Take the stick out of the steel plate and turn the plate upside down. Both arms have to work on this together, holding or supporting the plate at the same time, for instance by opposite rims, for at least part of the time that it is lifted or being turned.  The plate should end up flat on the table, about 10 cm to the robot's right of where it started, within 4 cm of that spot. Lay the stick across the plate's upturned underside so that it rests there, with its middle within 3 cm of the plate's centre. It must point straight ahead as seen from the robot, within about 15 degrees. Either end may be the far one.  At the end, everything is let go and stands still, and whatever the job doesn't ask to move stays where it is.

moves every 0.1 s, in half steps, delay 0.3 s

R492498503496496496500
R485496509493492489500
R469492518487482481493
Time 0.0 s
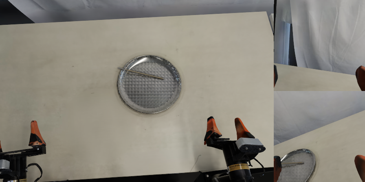C568 R568694306491518598592539502100 L414674296486490599599488512100

R454484527484474473493
R443480536484468467491
R441480542485466465494
R438486548485466465492
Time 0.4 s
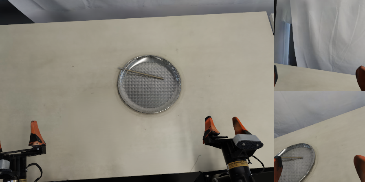C568 R563695309485529595595531506093 L414674296486490599599488512100

R436490549485464465494
R436496553485464465492
R434500555484464467494
R433504559484464467492
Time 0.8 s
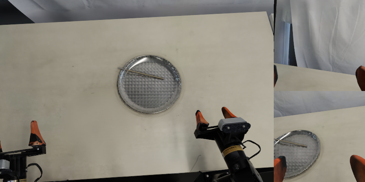C568 R555694315477542588597514518084 L414674296486490599599488512100

R433506561484464467494
R433510561484466467492
R433514559483468465494
R435520559483468465491
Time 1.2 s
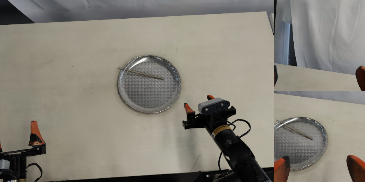C568 R544695324471556578593499535075 L414674296486490599599488512100

R437522560483468465494
R457516541488476473500
R455514539488476477494
R449516544486474475494
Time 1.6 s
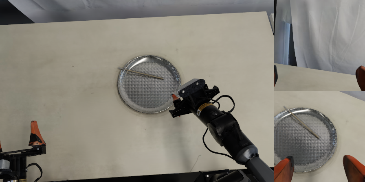C568 R533698335471570565583485554064 L414674296486490599599488512100

R459514535490478479500
R455516539488476479494
R449518544486472477494
R457514537487478481500
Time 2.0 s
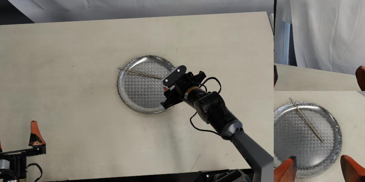C568 R526700341472577557574480564059 L414674296486490599599488512100

R455516539488474479494
R451520544486472477494
R461516535487476481500
R463518535487476481494
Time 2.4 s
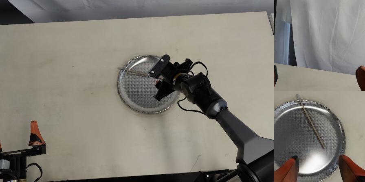C568 R518703348475585547561477576050 L414674296486490599599488512100

R463520535487474481494
R465520536489476481500
R470520530489478483494
R476520524489480485495
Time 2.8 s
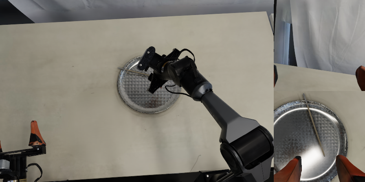C568 R512705354478590539549476584044 L414674296486490599599488512100

R480518523491482485500
R483518519491484487500
R485514515493486489500
R491510509494490494500
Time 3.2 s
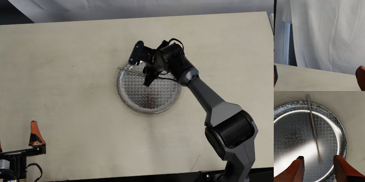C568 R508708359481593531538477590039 L414674296486490599599488512100

R493510508496490494500
R493512510496490494500
R491514511495490492500
R491514511495490492500
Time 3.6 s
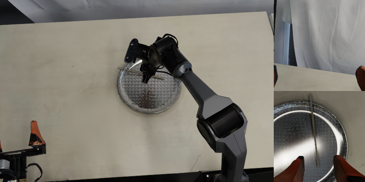C568 R506709361484595528532479592039 L414674296486490599599488512100

R494510506496492494500
R498506502498496496500
R498504500
hold
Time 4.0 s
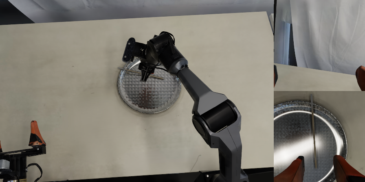C568 R505711363485596525527480594039 L414674296486490599599488512100

hold
hold
hold
hold
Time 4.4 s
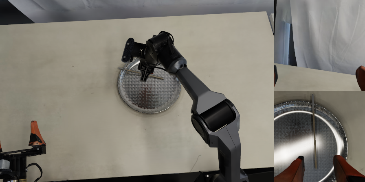C568 R504711363485596524527480594039 L414674296486490599599488512100

hold
hold
hold
R498518504496498500495
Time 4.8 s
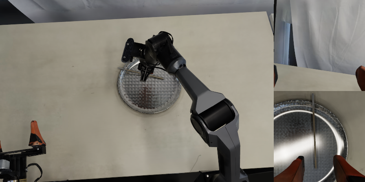C568 R504712363486596524526480594038 L414674296486490599599488512100

R495536508494498500495
R493562512488496497495
R491578513486496499500
R491578515486496499500
R493578516486496499500
R493572518488498501500
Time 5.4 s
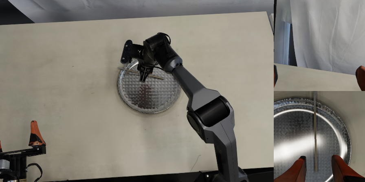C568 R503720364488597519523484596033 L414674296486490599599488512100

R493564514488498501500
R497540510492500501500
R500532506494500502495
R500528506496500502495
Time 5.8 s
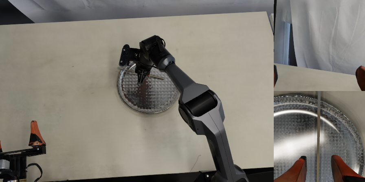C568 R501734367489599512521491597033 L414674296486490599599488512100

R500530506
R500528506496502502500
R502518506
R502514506
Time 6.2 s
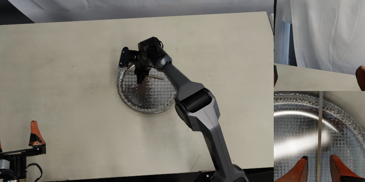C568 R501739367490599509520493598029 L414674296486490599599488512100

R502512504
R502514504
R502518506
R502520504
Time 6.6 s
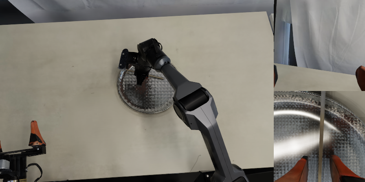C568 R501742367490599508520494598029 L414674296486490599599488512100

R504516504
R504510504
R504506504
R502504504
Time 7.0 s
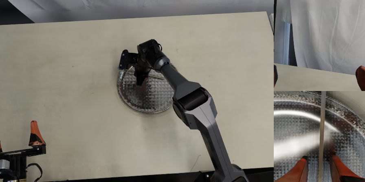C568 R501744367490599508520494598029 L414674296486490599599488512100

R502504504
R504504504
R504504502
R502504502
R502504502
hold
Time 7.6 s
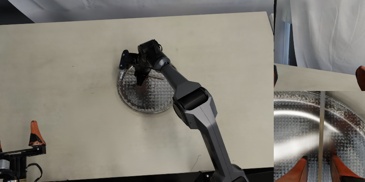C568 R501744367489599508521495598029 L414674296486490599599488512100

hold
hold
hold
hold
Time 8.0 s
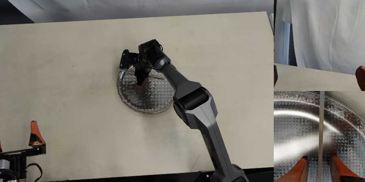C568 R501744368489599508521494598029 L414674296486490599599488512100

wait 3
R502502498500500500471
R502502498500500500471
R502502500500500500485
hold
hold
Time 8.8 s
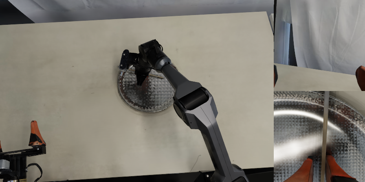C568 R501744368488599508521494598004 L414674296486490599599488512100

hold
R500480500500498500497
R500460500504498502497
R512426497506504504497
R524390496510510507497
R547400493508522507497
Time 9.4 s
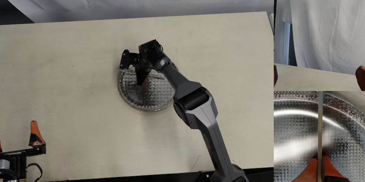C568 R501744368488599508521494598004 L414674296486490599599488512100

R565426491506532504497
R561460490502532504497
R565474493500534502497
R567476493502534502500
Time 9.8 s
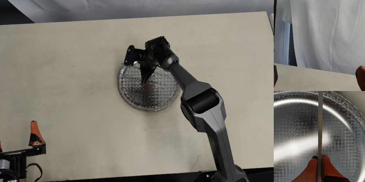C568 R510734366488599511532493595002 L414674296486490599599488512100

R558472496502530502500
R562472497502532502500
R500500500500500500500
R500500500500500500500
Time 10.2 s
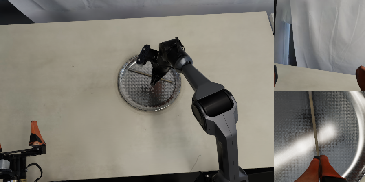C568 R521734363490599510546496589000 L414674296486490599599488512100

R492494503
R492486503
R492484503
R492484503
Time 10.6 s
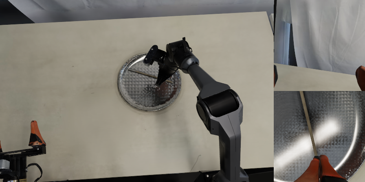C568 R525736363492599508550497586000 L414674296486490599599488512100

R473490508504492502514
R457494511502484502509
R441502516502476502520
R435510511498474500514
R437514505496474500508
R452510500494480500500
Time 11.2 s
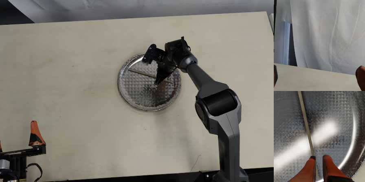C568 R520736366490599511544495590018 L414674296486490599599488512100

R464512497494486500500
R474512496494490500500
R478514496494492500500
R480512495494494500500
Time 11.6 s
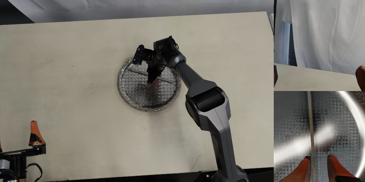C568 R513739367490599508535496594022 L414674296486490599599488512100

R484510495494494500500
R486510493494496500500
R488510493494498500500
R490508493
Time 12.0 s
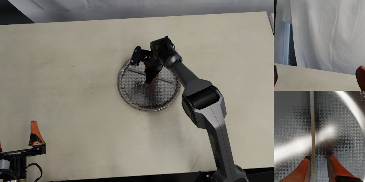C568 R511743368491599505532498595022 L414674296486490599599488512100

R490502493
R490496493
R490496493
R490496493
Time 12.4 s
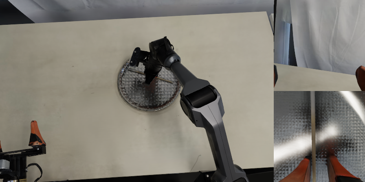C568 R511745368491600504532499595022 L414674296486490599599488512100

R488496493
R490496493
R490496493
R494498496
R496498498
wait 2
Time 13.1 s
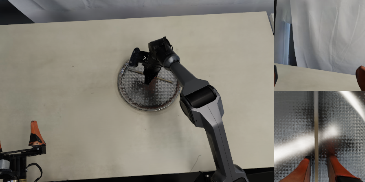C568 R510744367491600503531500595022 L414674296486490599599488512100

hold
R498496502500500498493
R496496502500500498493
R496496502500500500480
R500500502500500500483
hold
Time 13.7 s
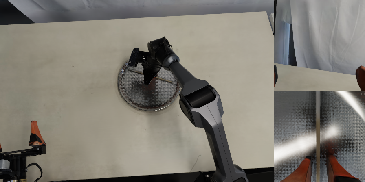C568 R509744367491600503531500595016 L414674296486490599599488512100

hold
hold
hold
hold
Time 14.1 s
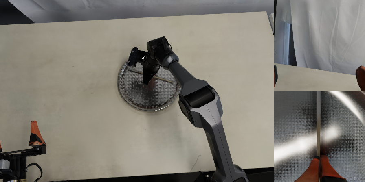C568 R509744367491600503531500595000 L414674296486490599599488512100

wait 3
R502490500500500498514
R502480500500500498508
R502474500500500500514
R500468500500500500509
R508472499500500498512
R514474499502500498507
R518478499502500496500
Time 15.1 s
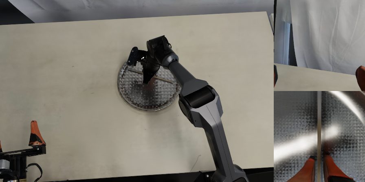C568 R509742366492600501530502595018 L414674296486490599599488512100

R520482499
R522490496
R523492494500500496500
R518492499
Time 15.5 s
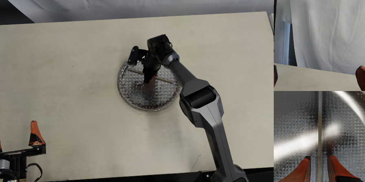C568 R511741366493600501531502595022 L414674296486490599599488512100

R512488503
R508486505
R506486504
R504486504
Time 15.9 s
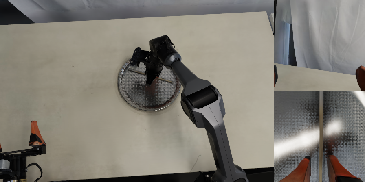C568 R513741365494600499531503595022 L414674296486490599599488512100

R504486504
R504488502
R502494502
hold
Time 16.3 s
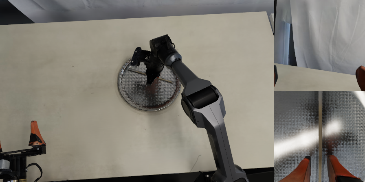C568 R513740365494600500531502595022 L414674296486490599599488512100

hold
hold
R500510500
R500518500500500498500
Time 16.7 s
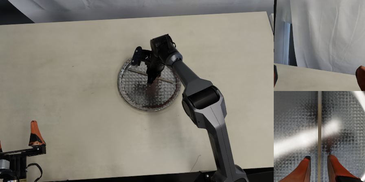C568 R514740365495600500531501595022 L414674296486490599599488512100

R500524502
R500526502498502496500
R500530500
R498526498
R496524500
R494524502
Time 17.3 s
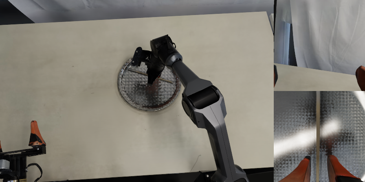C568 R515742365496600500530501595022 L414674296486490599599488512100

R494528500498502498500
R494526498
R494520498
R492514499
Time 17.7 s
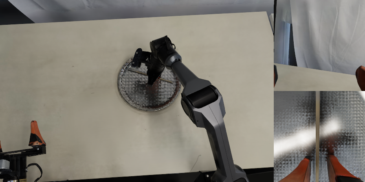C568 R515744365497600500531501595022 L414674296486490599599488512100

R492514499
R492514497
R494512498
R494512496
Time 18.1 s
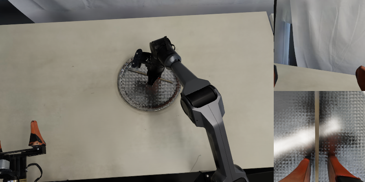C568 R515745366497600500531501595022 L414674296486490599599488512100

R496512496
R498512496
R500510496
R500510496
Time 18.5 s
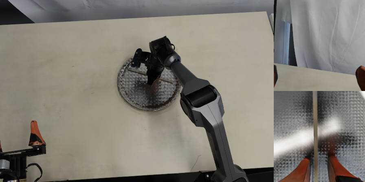C568 R514745366497600501532500595022 L414674296486490599599488512100

R500510494
R500510494
R500508496
R500508496
R500508496
R500510494
R502508494
R502508494
R502508494498500500477
R502508496498500500477
R502508494496500500490
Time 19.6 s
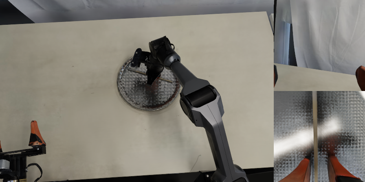C568 R514745366497600501532500595016 L414674296486490599599488512100

R503506490
R503506492
R503506492
R503506492
